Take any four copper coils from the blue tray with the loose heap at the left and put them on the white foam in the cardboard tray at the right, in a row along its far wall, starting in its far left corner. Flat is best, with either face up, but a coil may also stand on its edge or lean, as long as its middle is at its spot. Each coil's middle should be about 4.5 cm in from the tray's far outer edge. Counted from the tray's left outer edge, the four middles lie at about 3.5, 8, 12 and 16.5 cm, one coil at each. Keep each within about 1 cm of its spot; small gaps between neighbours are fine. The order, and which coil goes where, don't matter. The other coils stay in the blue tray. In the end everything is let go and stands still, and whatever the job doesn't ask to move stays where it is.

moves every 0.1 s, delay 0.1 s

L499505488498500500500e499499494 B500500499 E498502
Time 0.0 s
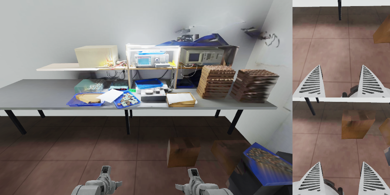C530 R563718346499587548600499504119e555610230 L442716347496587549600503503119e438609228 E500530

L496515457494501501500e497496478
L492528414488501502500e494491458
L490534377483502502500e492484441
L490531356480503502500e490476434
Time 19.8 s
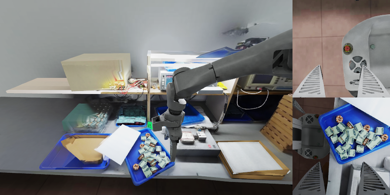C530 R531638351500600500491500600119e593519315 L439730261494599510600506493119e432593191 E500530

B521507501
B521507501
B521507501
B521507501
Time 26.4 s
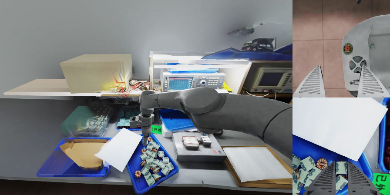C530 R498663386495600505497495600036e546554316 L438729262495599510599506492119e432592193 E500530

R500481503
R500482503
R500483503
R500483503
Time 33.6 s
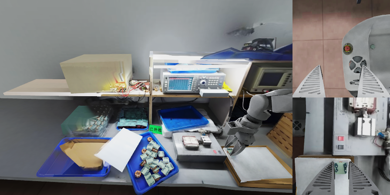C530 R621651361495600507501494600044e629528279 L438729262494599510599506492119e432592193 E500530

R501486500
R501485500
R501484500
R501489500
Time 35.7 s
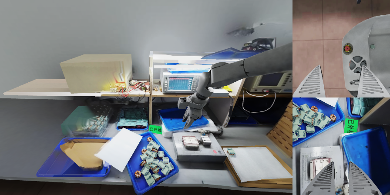C530 R550633394488597522508478597044e600515310 L438729262494599510599506492119e432592193 E500530

R386527449494497498500e429505531
R397530431492496496500e429509524
R412531418491495494500e431512516
R430529413491494493500e437513509
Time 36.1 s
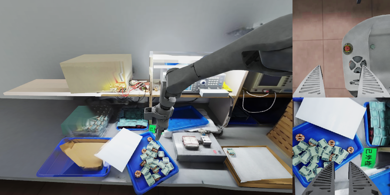C530 R508642370491599513505488599044e574517320 L438729262494599510599506492119e432592193 E500530

R447525414491493493500e446512503
R462519423492494494500e456511500
R475513439494495495500e467509498
R487508462496497497500e480506498
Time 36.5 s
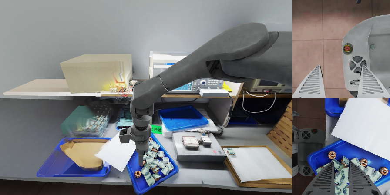C530 R492650341499600502496498600044e557520321 L438729262494599510599506492119e432592193 E500530

R494504483e492503499
R498501494
R498500496
R498500497
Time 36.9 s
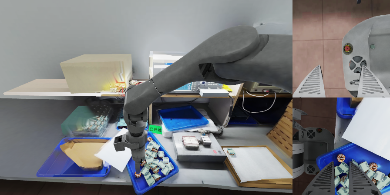C530 R491651337500600501495499600044e553521321 L438729262494599510599506492119e432592193 E500530

R498500497
R498500497
R499501498
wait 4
R499506500
R499512500500499500500
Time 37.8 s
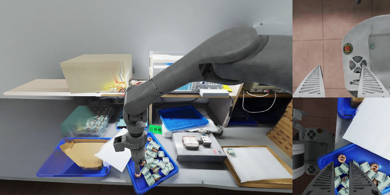C530 R490651336500600500495500600044e553522321 L438729262494599510599506492119e432592193 E500530

R499515501
R499516502501498500500
R499516502
R499516502
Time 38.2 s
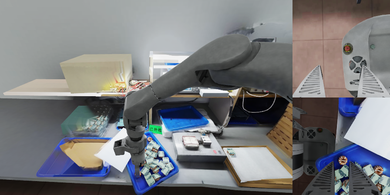C530 R490657336500600500494500600044e552526321 L438729262494599510599506492119e432592193 E500530

R499510503
R499509503
R499510504
R500511503e502514500
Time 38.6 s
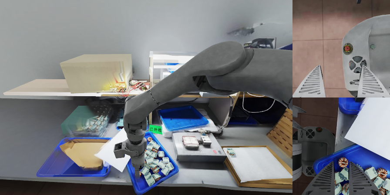C530 R490661336500600500494500600044e551529321 L438729262494599510599506492119e432592193 E500530

R500510503e502514500
R501509502
R501508503
R501506503
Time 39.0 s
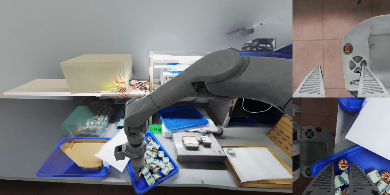C530 R490664336500600500494500600044e552533321 L438729262494599510599506492119e432592193 E500530

R501505503
R500503504501498500482
R500502504501498500482
R500501502500499500490
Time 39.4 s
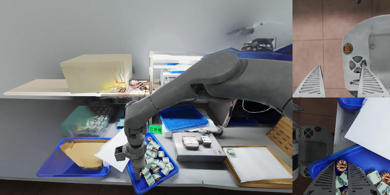C530 R490666336500600500493500600035e551534321 L438729262494599510599506492119e432592193 E500530

R500500502500500500491
R500500502500500500493
R500500501500500500493
R500500501500500500493
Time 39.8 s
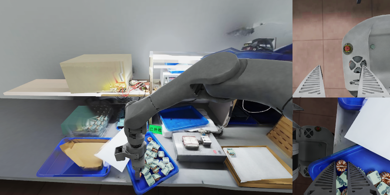C530 R490666336500600500493500600032e552533321 L438729262494599510599506492119e432592193 E500530

R500496501
R500492501
R500487501e505496501
R500484500e506495501
R503485501
R502484501
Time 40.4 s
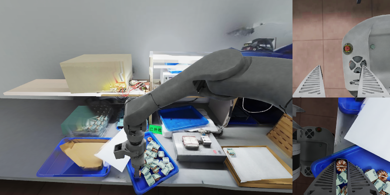C530 R490661337500600500493500600032e552532321 L438729262494599510599506492119e432592193 E500530

R501487501
R501487499
R501485498
R501482499
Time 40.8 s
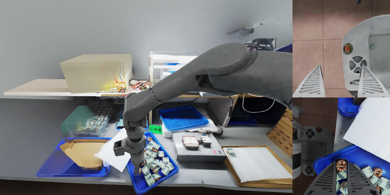C530 R490656337500600501492499600032e553528321 L438729262494599510599506492119e432592193 E500530

R501482499
R501487499
R502493499
R502497498
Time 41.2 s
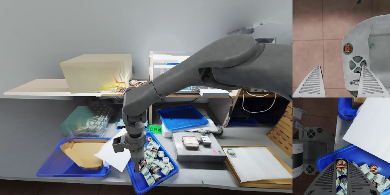C530 R490651337500600501492499600032e554525321 L438729262494599510599506492119e432592193 E500530

R501498498
R500498498
R500498498
R500498499
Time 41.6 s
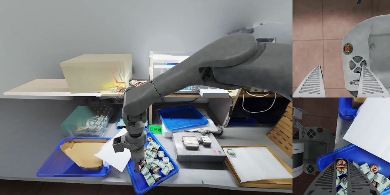C530 R490651337500600500493500600032e554525321 L438729262494599510599506492119e432592193 E500530

hold
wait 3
R501499506501500501490e504499501
R505497524502502503490e512497501
R510494549505504506504e524495502
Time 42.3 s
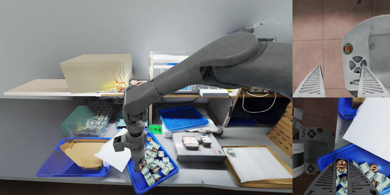C530 R490650339499600501494499600032e557524322 L438729262494599510599506492119e432592193 E500530

R521490574508505508500e535494502
R535483589509505509500e546492499
R552477596510505509490e553491495
R572473597511504508490e560491490
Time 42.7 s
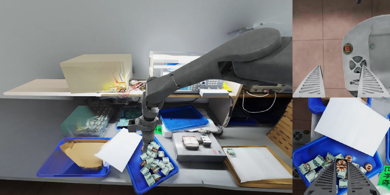C530 R504645372488599512501488599032e573521320 L438729262494599510599506492119e432592193 E500530

R592471587510502506504e564493484
R611473570508500503500e566495477
R627478548506499500500e565498470
R637485522503498497490e562501464
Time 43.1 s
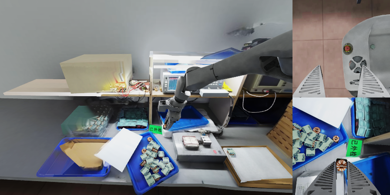C530 R547635399485596523500477597032e597520312 L438729262494599510599506492119e432592193 E500530

R640494494499498495490e558504459
R636503470495497494504e551508456
R625511450493497493500e543510456
R612516436491497493500e536511456
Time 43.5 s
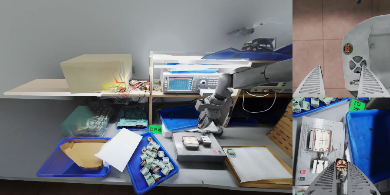C530 R601637389494598516494483598032e617522297 L438729262494599510599506492119e432592193 E500530

R592517432489497495490e528512461
R572516436490498496490e520512468
R553514447492498497504e515509474
R530508467495499499500e508506484
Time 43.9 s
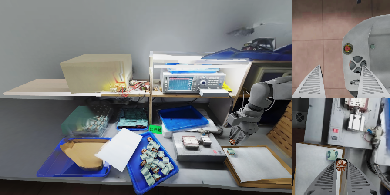C530 R632643364500600502490498599032e627526284 L438729262494599510599506492119e432592193 E500530

R512503486e503503493
R504502495499499499490
R502501498
R502501498500499499504
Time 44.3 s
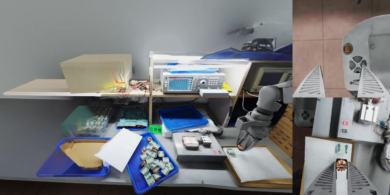C530 R635643361500600501490499599032e628527281 L438729262494599510599506492119e432592193 E500530

R502501498
R502501498
R502501499500500500490
hold
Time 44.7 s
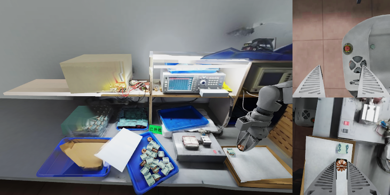C530 R635643360500600501489499599032e628527281 L438729262494599510599506492119e432592193 E500530

R500501500500500500504
hold
hold
R499506500500500500490
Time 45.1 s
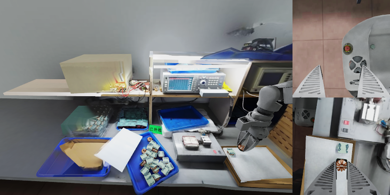C530 R635644360500600501490499599032e628527281 L438729262494599510599506492119e432592193 E500530

R498512501
R497515501500500500504
R496514502
R496512501
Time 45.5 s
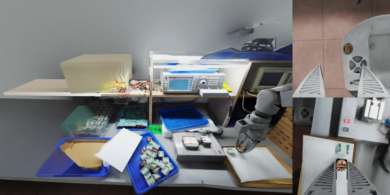C530 R635649360501600501489500599032e628528283 L438729262494599510599506492119e432592193 E500530

R497511501500501501490
R498509501
R498507501500500500504
R497505501
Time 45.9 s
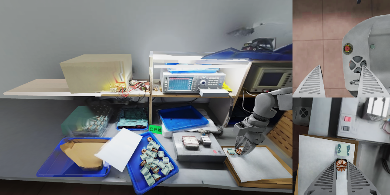C530 R635653360501600500489500599032e627530284 L438729262494599510599506492119e432592193 E500530

R497503502
R498502501500500501490
R499501501
R498500501500501501504
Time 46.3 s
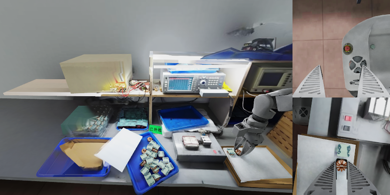C530 R635654360501600500489500599032e627531284 L438729262494599510599506492119e432592193 E500530

R497500502
R497500502
R498500501500500500490
R499500501500500500514
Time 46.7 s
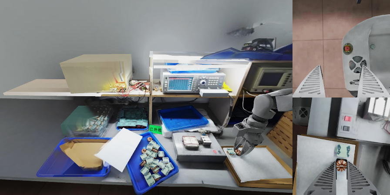C530 R634654361500600500489500599032e627531284 L438729262494599510599506492119e432592193 E500530

R499500501500500500514
R499500500500500500510
hold
hold
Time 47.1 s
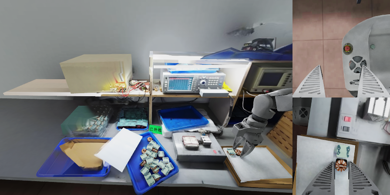C530 R634654361500600500489500599044e627530284 L438729262494599510599506492119e432592193 E500530

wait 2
R500496500
R500491500
R501487500
R502486499
R503485499
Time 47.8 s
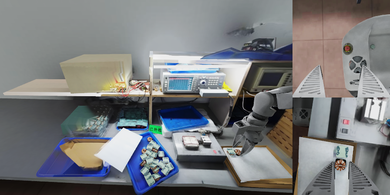C530 R633650361499600501489499599044e627529283 L438729262494599510599506492119e432592193 E500530

R503485499
R503485500
R503488500
R503494499
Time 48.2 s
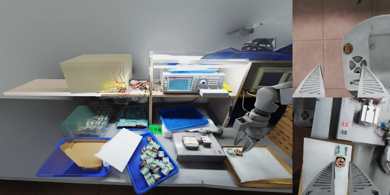C530 R633644362499600501489499599044e628527282 L438729262494599510599506492119e432592193 E500530

R503499498
R503500498
R503500498
R504500498
R503500498
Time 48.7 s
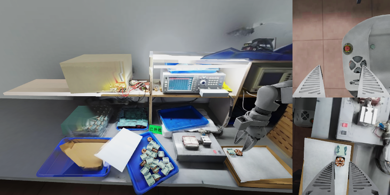C530 R633644361500600501489499599044e628527282 L438729262494599510599506492119e432592193 E500530

R502500499
hold
hold
R497499504501501500500e499499502
R485496518503502501500e496497508
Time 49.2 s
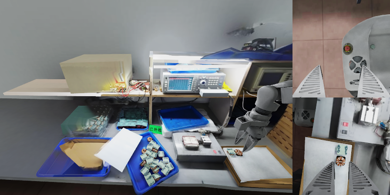C530 R634644361501600501490500599044e627526283 L438729262494599510599506492119e432592193 E500530

R467492537506503503500e491494517
R449488551508505504500e485492525
R434487558508506504500e480491532
R419489558508507505500e473491537
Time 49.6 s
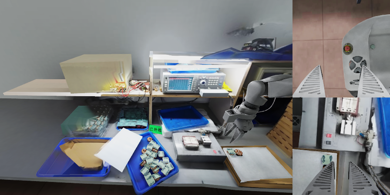C530 R616639380496599511497489599044e622523291 L438729262494599510599506492119e432592193 E500530

R408493552507507506500e468491539
R401497540504508505500e462492540
R396503525502508504500e456495540
R396512506499507502500e452497536
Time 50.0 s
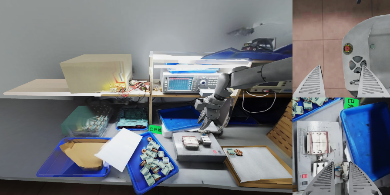C530 R578636398490597520511481598044e608520305 L438729262494599510599506492119e432592193 E500530

R400518486495506501500e449500533
R406523469493505499500e448503529
R418525455492504497500e449504523
R431526444491503495500e452505518
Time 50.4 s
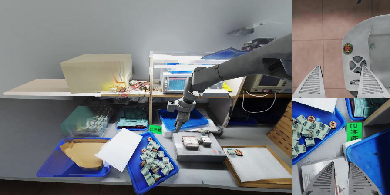C530 R541643389492599513521489597044e589520317 L438729262494599510599506492119e432592193 E500530

R445522441491501494500e457506513
R458518444491500494500e464507509
R471514454493499495500e473506506
R483509471496499497500e483504503
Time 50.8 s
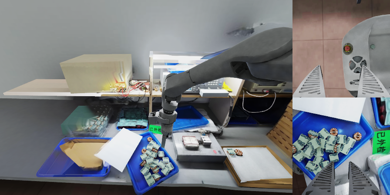C530 R524650367500600502521498598044e575522321 L438729262494599510599506492119e432592193 E500530

R492504486e493502501
R496502495
R497502496
R497501497
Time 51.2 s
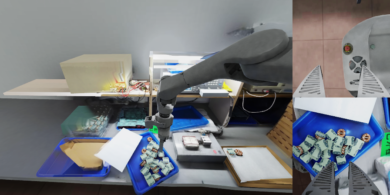C530 R523650366501600501521499598044e573522321 L438729262494599510599506492119e432592193 E500530

R497501497
R497501497
R497501498
R498500499
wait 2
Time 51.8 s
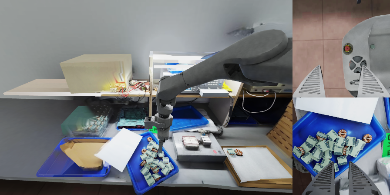C530 R522651365501600501521499598044e573523322 L438729262494599510599506492119e432592193 E500530

hold
R500506501500499500500
R500512501500498500500
R500516501500497500500
R501516501500496500500
R501516501500496500500
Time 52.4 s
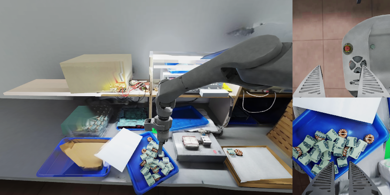C530 R522656365501600501518499598044e572526322 L438729262494599510599506492119e432592193 E500530

R501516501500496500500
R501515501
R500513501
R500511500
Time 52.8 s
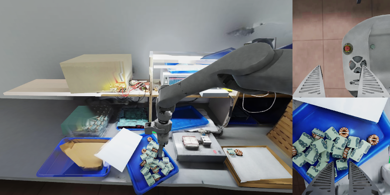C530 R522661365500600501515499599044e571529322 L438729262494599510599506492119e432592193 E500530

R501510500
R501509501
R501508503
R501506503
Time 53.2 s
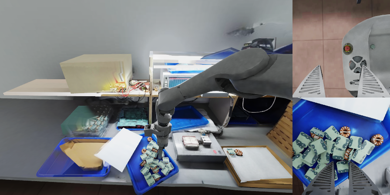C530 R522664365500600500515500599044e571531322 L438729262494599510599506492119e432592193 E500530

R502505502
R502503502500499500485
R501502503500499500485
R501501502500499500492
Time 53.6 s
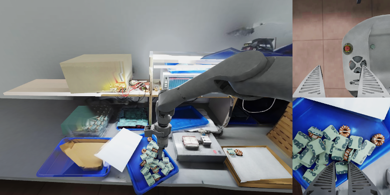C530 R522665365500600500515500599037e571532322 L438729262494599510599506492119e432592193 E500530

R501501501501499500493
R501501501501499500493
R501497501
R501492501
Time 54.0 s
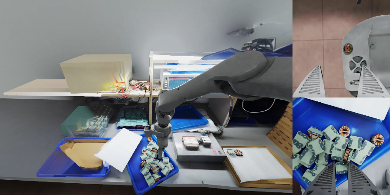C530 R522665365500600501514499599037e571532322 L438729263494599510599506492119e432592193 E500530

R501487501
R501485502
R500483501
R500483501
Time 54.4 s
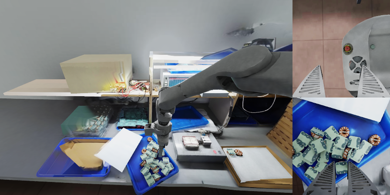C530 R522660366500600501514499599037e572529322 L438729263494599510599506492119e432592193 E500530

R501483501
R501488501
R500488500
R500486499
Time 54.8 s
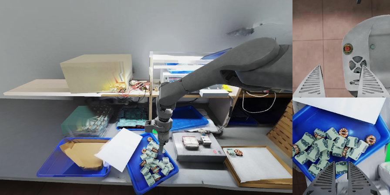C530 R522656366500600501514499599037e572525322 L438729263494599510599506492119e432592193 E500530

R500483500
R500483501
R500483501
R500488501
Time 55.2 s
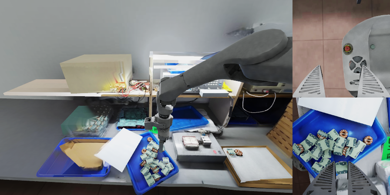C530 R522649366500600501514499599037e573521321 L438729263494599510599506492119e432592193 E500530

R500494500
R500498499
hold
hold
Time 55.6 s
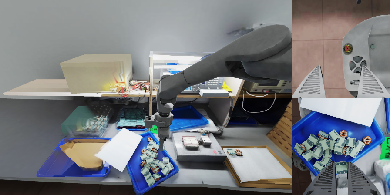C530 R522648366500600501514499599037e574520321 L438729263494599510599506492119e432592193 E500530

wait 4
R504498506500501501490e503500500
R516493523502502502490e513498498
R534487546506502504490e528496494
R556480562509502505490e542495489
R578474565509503505490e552495483
